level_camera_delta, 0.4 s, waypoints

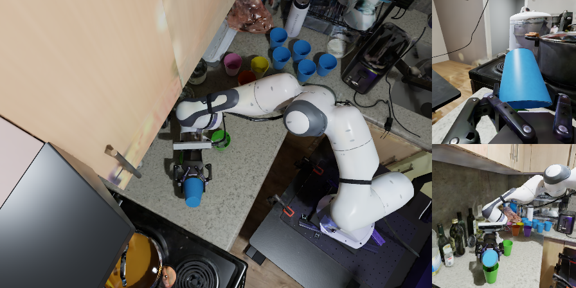R -80 1283 195, 4 12 -99, -100 2 -4, 77. Camera 1424, 0 96 28, 100 0 0

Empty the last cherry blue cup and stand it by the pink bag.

R501499496510500501461
